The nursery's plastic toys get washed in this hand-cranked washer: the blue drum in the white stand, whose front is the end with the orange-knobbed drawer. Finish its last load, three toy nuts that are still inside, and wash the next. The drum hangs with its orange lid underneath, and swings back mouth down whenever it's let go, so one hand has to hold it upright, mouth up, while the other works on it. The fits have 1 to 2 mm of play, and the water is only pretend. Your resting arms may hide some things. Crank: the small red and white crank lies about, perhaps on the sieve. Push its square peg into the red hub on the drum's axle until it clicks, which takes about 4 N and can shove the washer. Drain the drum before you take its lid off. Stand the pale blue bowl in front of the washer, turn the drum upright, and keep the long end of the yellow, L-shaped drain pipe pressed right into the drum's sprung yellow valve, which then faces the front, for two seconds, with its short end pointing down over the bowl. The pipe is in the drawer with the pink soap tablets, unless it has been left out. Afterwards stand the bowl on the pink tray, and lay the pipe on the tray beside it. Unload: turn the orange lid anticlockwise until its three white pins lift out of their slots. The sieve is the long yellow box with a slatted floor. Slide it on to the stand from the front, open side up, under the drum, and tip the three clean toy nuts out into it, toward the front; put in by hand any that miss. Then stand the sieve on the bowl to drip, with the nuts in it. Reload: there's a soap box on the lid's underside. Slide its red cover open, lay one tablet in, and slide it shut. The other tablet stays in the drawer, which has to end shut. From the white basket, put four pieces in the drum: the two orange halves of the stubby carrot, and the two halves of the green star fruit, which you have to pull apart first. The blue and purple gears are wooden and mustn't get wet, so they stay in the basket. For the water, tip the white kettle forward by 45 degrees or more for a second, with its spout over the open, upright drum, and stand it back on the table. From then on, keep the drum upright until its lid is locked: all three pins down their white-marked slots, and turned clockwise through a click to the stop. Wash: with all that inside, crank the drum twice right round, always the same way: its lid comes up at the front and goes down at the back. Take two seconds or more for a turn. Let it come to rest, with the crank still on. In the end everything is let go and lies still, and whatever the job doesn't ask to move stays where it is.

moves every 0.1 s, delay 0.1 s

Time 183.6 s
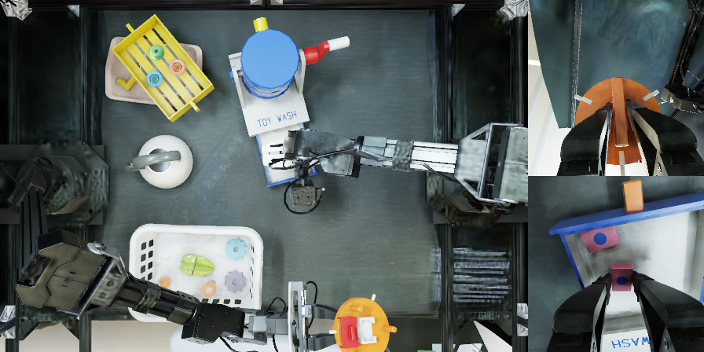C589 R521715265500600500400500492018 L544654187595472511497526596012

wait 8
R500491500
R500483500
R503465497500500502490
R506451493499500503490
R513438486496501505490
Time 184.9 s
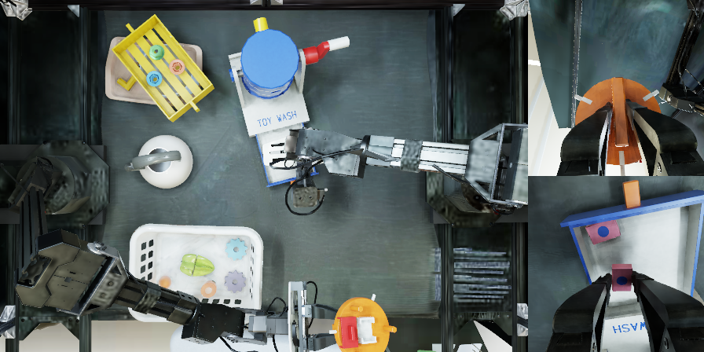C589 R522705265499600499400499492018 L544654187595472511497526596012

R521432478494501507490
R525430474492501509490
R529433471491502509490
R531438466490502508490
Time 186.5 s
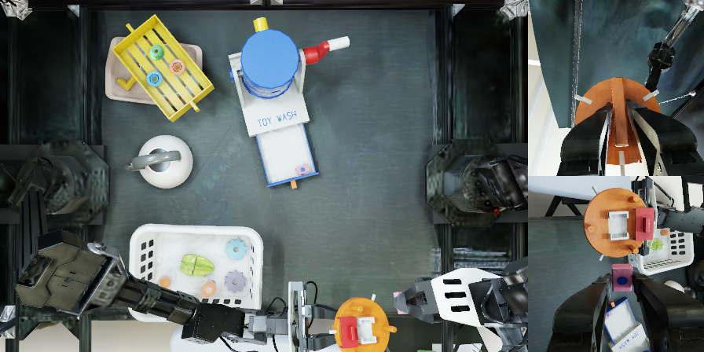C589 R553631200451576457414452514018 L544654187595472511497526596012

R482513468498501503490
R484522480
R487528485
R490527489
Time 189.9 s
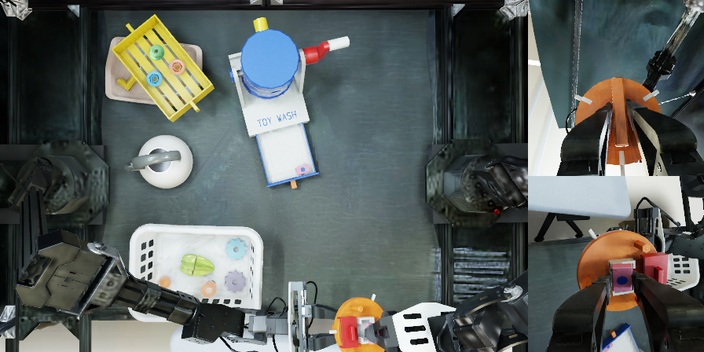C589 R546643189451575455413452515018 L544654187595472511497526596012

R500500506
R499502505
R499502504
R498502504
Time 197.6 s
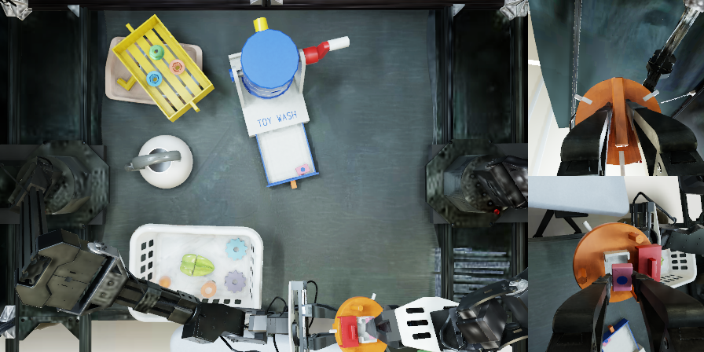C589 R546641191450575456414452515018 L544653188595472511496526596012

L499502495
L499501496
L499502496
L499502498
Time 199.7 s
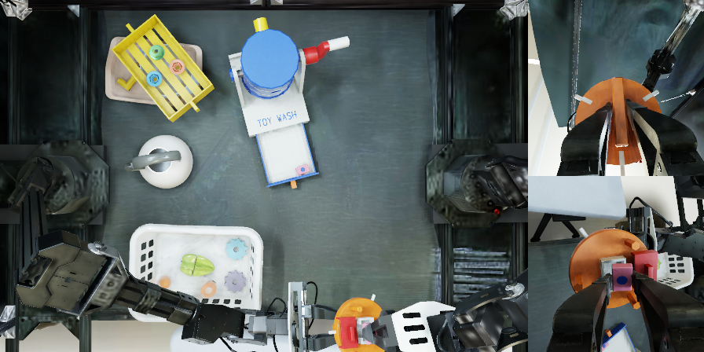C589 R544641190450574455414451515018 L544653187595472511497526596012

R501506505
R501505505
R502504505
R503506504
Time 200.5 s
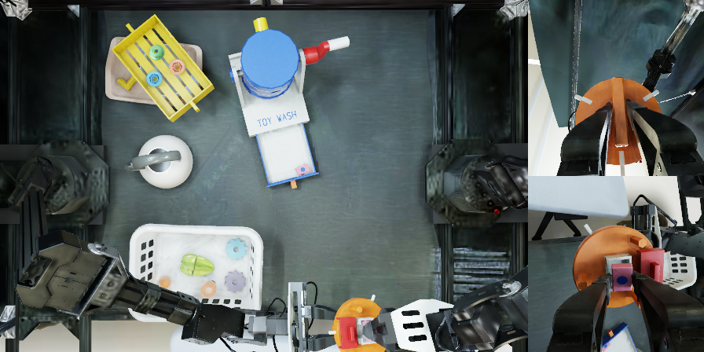C589 R545643190450574455414451515018 L543653187595472511497526596012

R501505502
R501504502
R501506503
R501505502
R501505503
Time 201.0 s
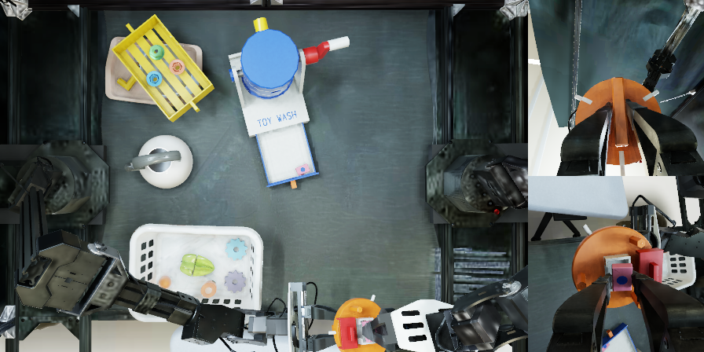C589 R545643190450574455414451515018 L543653187595472511497526596012

R501503502
R500502502
R500501502
R500502502
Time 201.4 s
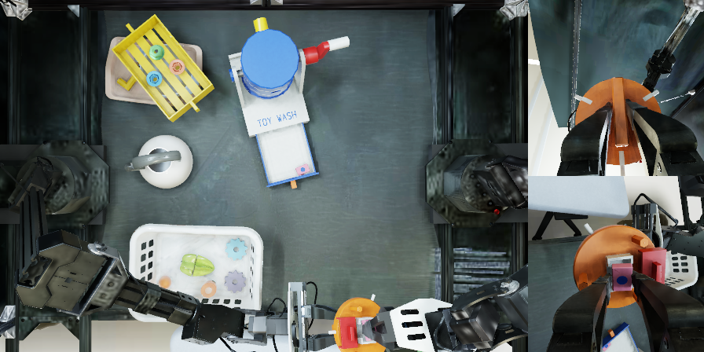C589 R545644190450574455414451515018 L544654187595472511496526596012

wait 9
R500499501501501500514
R500500500501500500508
R500500500501500500506
R500499498
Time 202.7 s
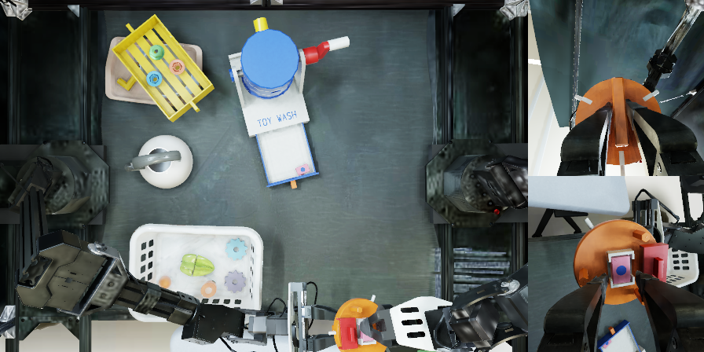C589 R545644191450575456414452515026 L543654186595471510497526597012

R500499498 L501500503
R500499498 L501502503
R500499498 L501500503
R500497498 L501500503
R503491500 L501500502
R505483502 L501500503
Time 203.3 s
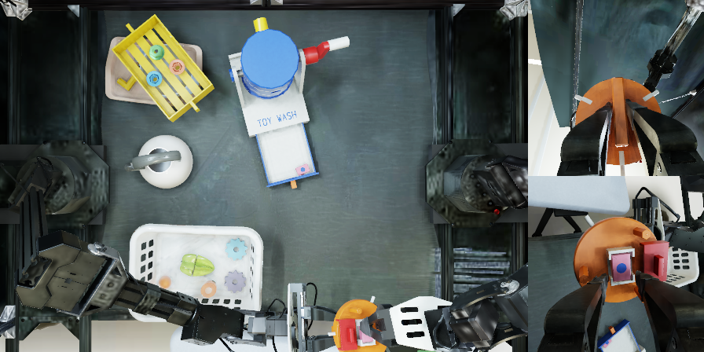C589 R545644191450575457414452515026 L543654186595472510497526596012

R506477504 L501500502
R506474505501500500500 L501501502
R497479504505500495500
R488485503509499492500
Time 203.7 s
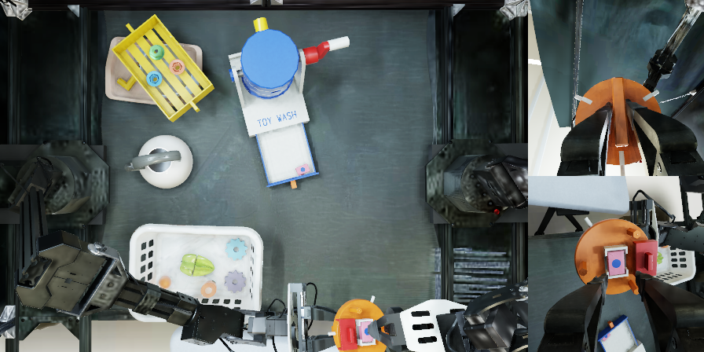C589 R547637192452577458413453513026 L543654186595472511497526596012

R480492503512499488500
R477493504513500487500
R480494504511500490500
R484494504509500492500
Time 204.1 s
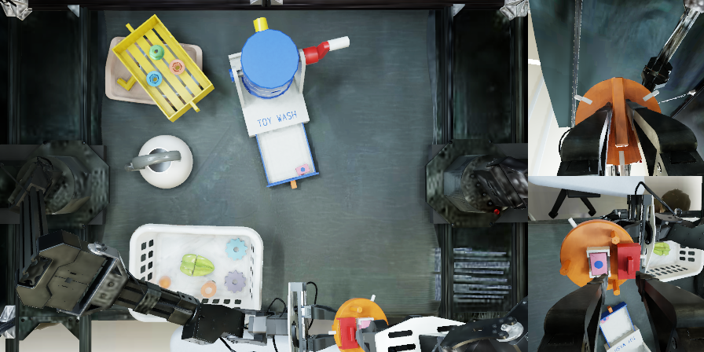C589 R540635192465589470406465507026 L544654187595472511497526596012

R491496503505499496500
R496497504
R499496504
R498497504
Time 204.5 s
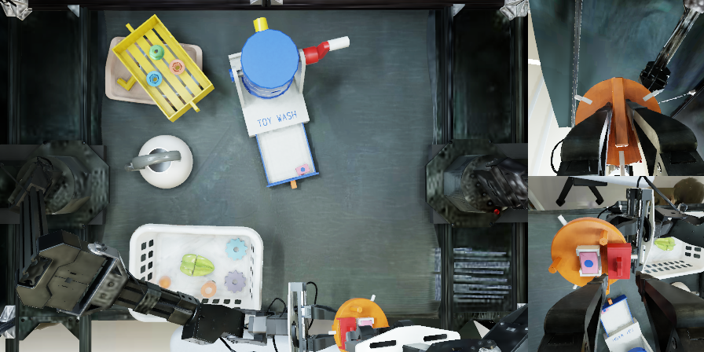C589 R538635191469591474405469505026 L544654187595472511497526596012

R499497504
R499497504
R500498503
R500497502
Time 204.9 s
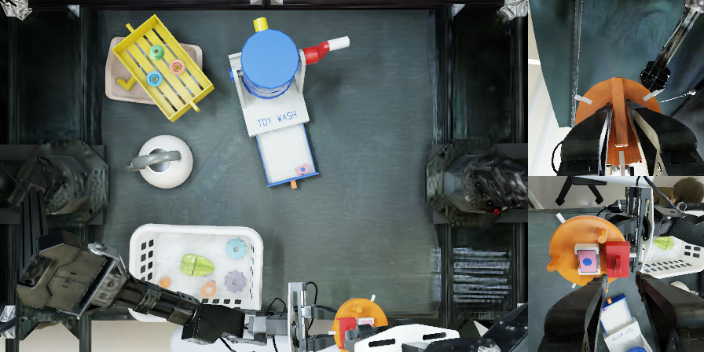C589 R538634192469591474405469504026 L543654187595472511497526596012

R500497501
R500498501
hold
R501498500
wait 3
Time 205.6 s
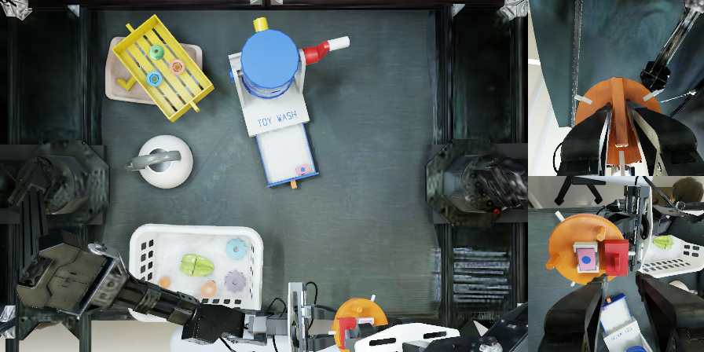C589 R538634192468591474405468504026 L543654187595472511497526596012

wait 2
R499505497
R499511496499500501500
R498517495
R497520495
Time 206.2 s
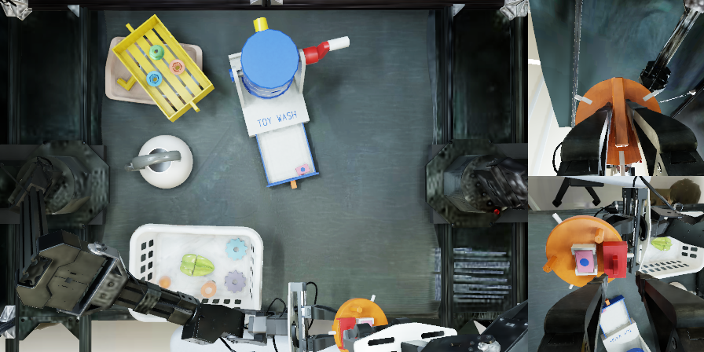C589 R537636192466590473406467505026 L543654187595472511497526596012

R498514496
R500511497
R502507498
R502508498
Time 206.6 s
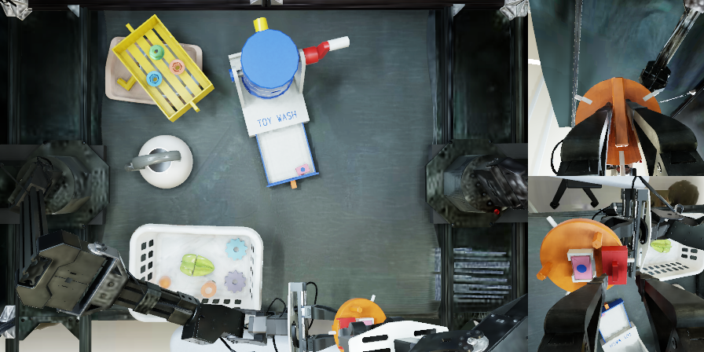C589 R536637191466590472406466505026 L543654187595472511497526596012

R506509498
R511510497
R515509497500499499488
R518507497500499499488
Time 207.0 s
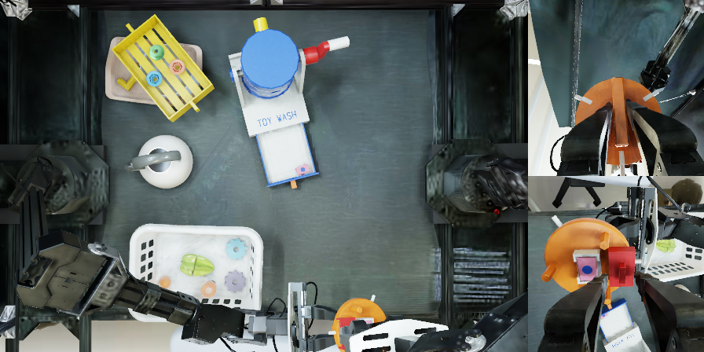C589 R538640191467590473406467505021 L543654187595472511497526596012

R519508498500500499492
R521509497
R519508496 L499499497
R517508497 L499500497
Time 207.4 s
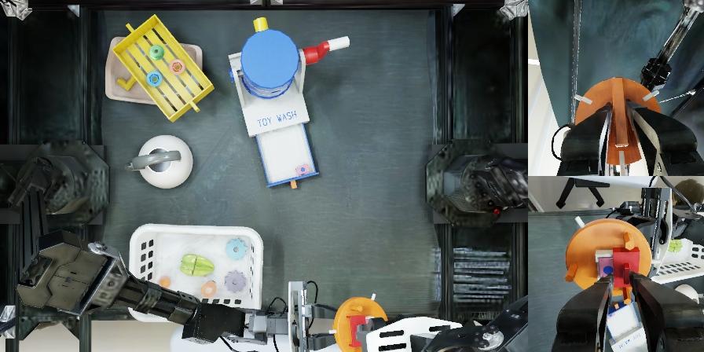C589 R544641191467590473406467506014 L544654187595472511497526596012

R512507496 L499500498
R507505497 L499499498
R504504497
R503504498
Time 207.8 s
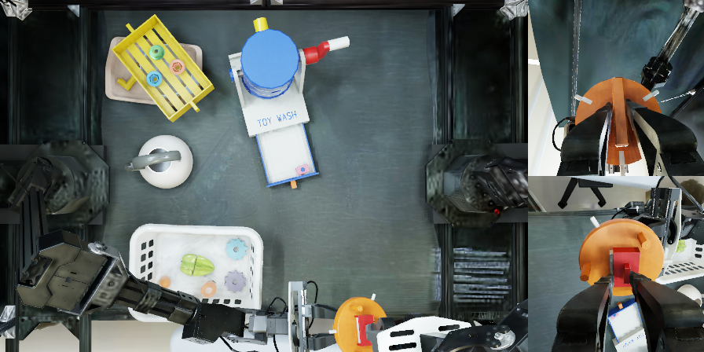C589 R546642191467590473406467505014 L544654187595472511497526596012

R503503497
R503504497
R503503498
R502503499
R501502499
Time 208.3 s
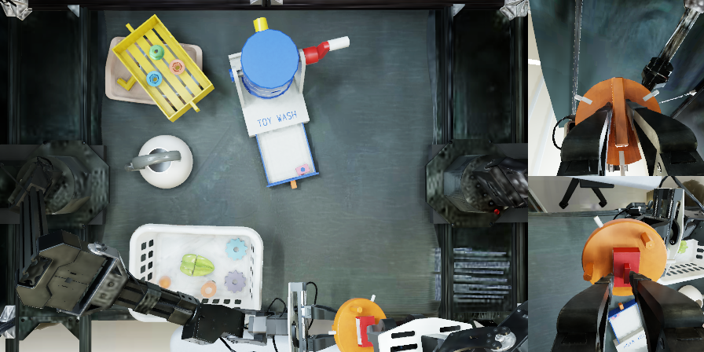C589 R547643190468590472406468505014 L544654186595472511497526596012

hold
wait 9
R503493502
R505486504
R509478509
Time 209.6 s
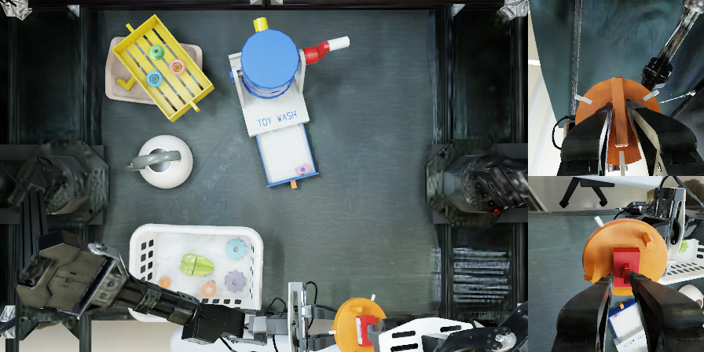C589 R547642191468591474405468505014 L544654187595472511496526597012

R511470513 L499500497
R512475530500499501500 L499501497
R510482546501499501500
R501500561502499499500
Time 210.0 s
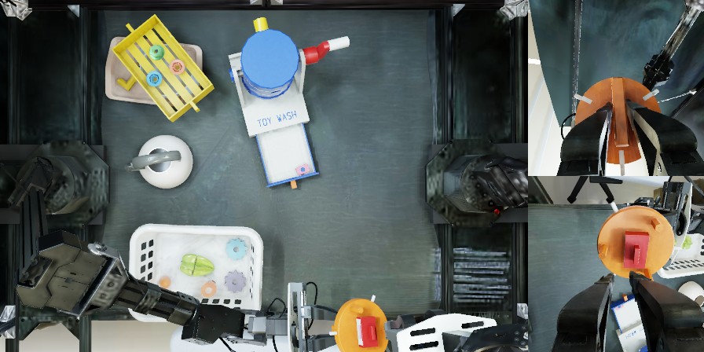C589 R553636198471592474404470501014 L543653186595471511497526597012

R496517566503499497500 L502500502
R485532564504499496500 L502501502
R478540561505499496500 L501501502
R470546554505498495495 L501501502
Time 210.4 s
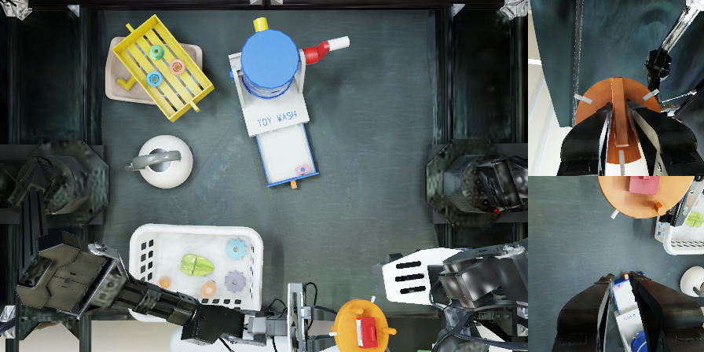C589 R548646219476595478403475495014 L543654186595472510497526597012

R465551549506497494495
R460555541507496493495 L501500502
R457557535507496493500 L501500502
R460560527508496494494
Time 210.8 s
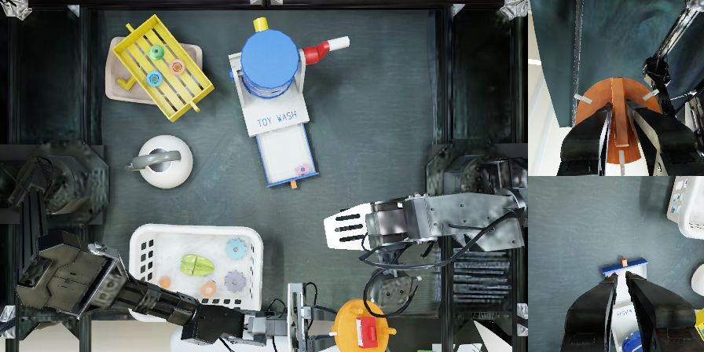C589 R535666232487598485402485487004 L543654186595472511497526597012

R462560523508495495500
R472562517508494496500
R480562514508495496500
R488559511507495496500 L500502501495501501490
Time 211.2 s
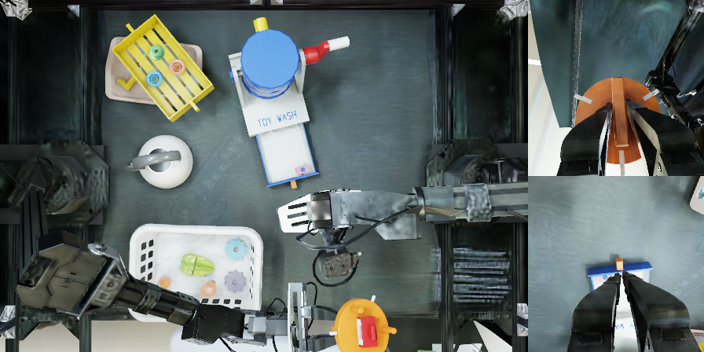C589 R525689236496600494402495480000 L544654187595472511497526597012

R495557507507495496500 L500508503491501503490
R498549506505496498500 L500514505483501506490
R498543504503497500500 L499516505477501507490
R499531505 L498519504473501508490
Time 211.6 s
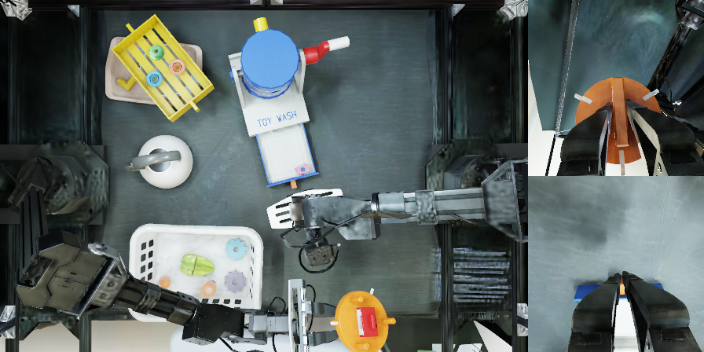C589 R524709237501600499403501475000 L544658190597479515495543590012

R499523505 L497519501470501507490
R498510506 L496519501466501507490
R498502504 L496516502462500506490
R496498516 L497514503459498505490
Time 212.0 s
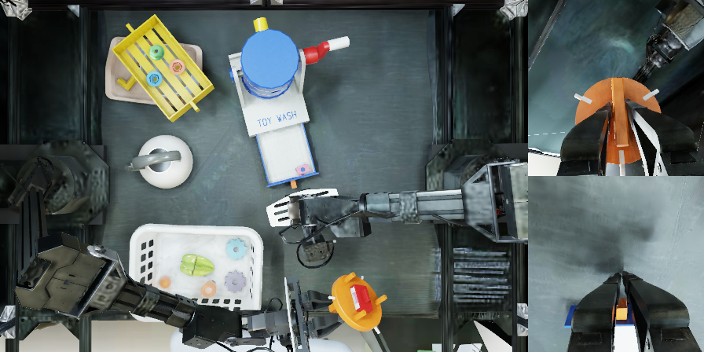C589 R524715237501600500403501475000 L544667192597495522489575565012

R494497526 L498512502458497505490
R490496541 L498510501458495503490
R486495551 L498510501458494503490
R485493555 L498509500457493502490
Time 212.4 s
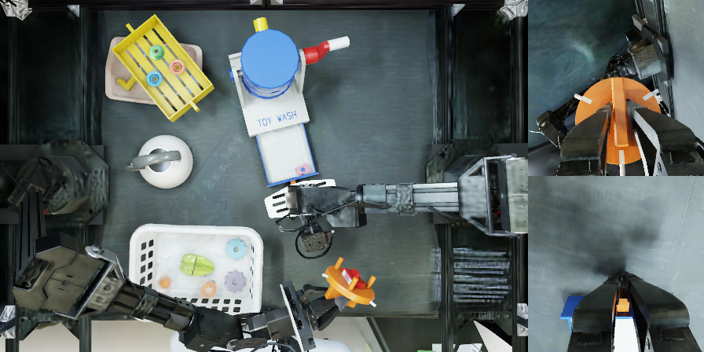C589 R522716245501600500404501473000 L543675195595513528482596519012

R484493557 L497509499458493502490
R485493557 L498508501458492501490
R486493555 L499507502458490501490
R488493546 L500508505459488501490
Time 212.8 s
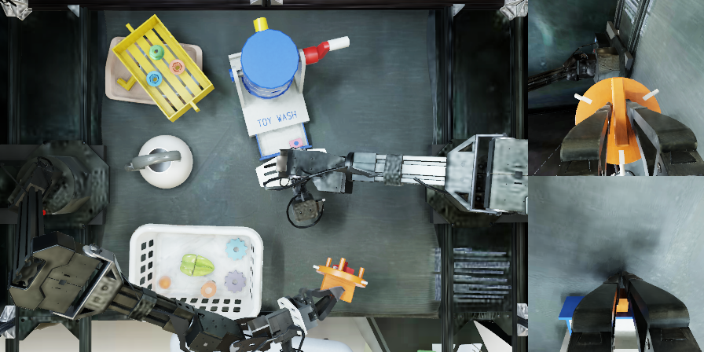C589 R518717261501600500404501473000 L542682196591529528480592467012

R490492537 L501508506459487501490
R493492527 L501508505459486500490
R494492521 L501509505460485500490
R495492516 L501509504461484500490
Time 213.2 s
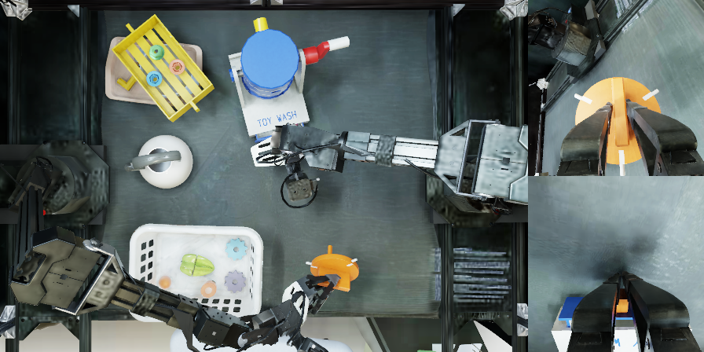C589 R516717268501600500403501474000 L542688199585544528491565425012

R496492513 L501510504461484500490
R497492513 L502511502462483500490
R497492512 L501513501463483501490
R496491512 L502514499468485501490
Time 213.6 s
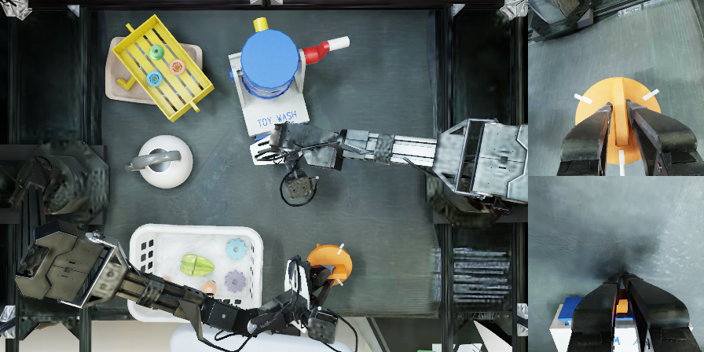C589 R516717269501600500403501474000 L541695201579557523511524404012

R497492512 L502518498473487501490
R497493510 L502520497484492500490
R498493507 L501523496494498500490
R498495503 L501522496
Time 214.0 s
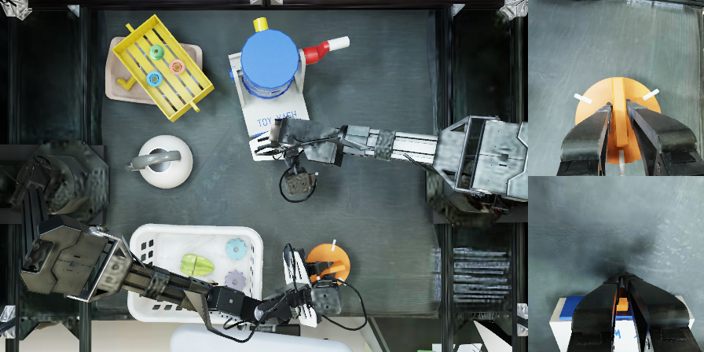C589 R515716271500600500403500475000 L542700201577561520525500403012

R499495502 L500520496
R498495502 L498517498
R499496502 L497512498
R500498502 L498510499
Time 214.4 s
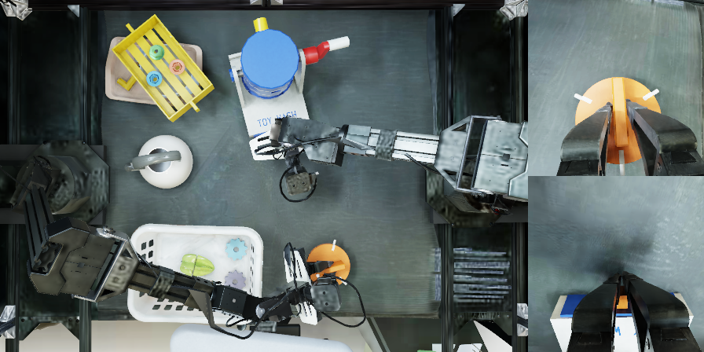C589 R515716271500600500403500474000 L542703201577560519524500403012

R500499502 L497509498
R499499502 L497510499
L497508498
L498507498
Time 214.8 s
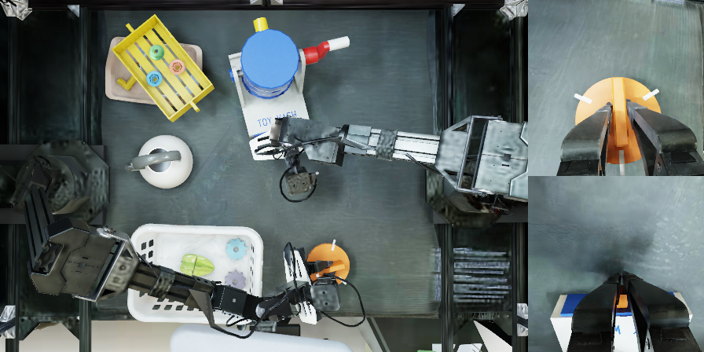C589 R515715271500600500403500474000 L542704201577561519524500403012

L498505498
L499502499
L499502499
hold
